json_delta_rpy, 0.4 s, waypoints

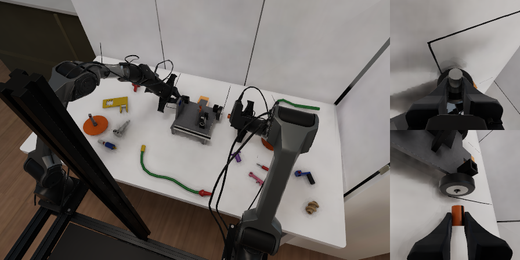R 457 -173 38, 55 65 -53, 74 -7 67, 20. L 477 70 43, 33 -50 -80, 91 -7 42, 19. Camera -159 -195 799, 55 16 -82, 29 -96 0

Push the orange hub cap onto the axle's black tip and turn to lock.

{"right": {"position": {"x": 0.0, "y": 0.0, "z": 0.1}, "rotation": {"roll": 0.0, "pitch": 0.1, "yaw": -0.1}, "grip": 0.00}, "left": {"position": {"x": 1.5, "y": 1.0, "z": -2.1}, "rotation": {"roll": 0.1, "pitch": -1.1, "yaw": 0.3}, "grip": 0.38}}
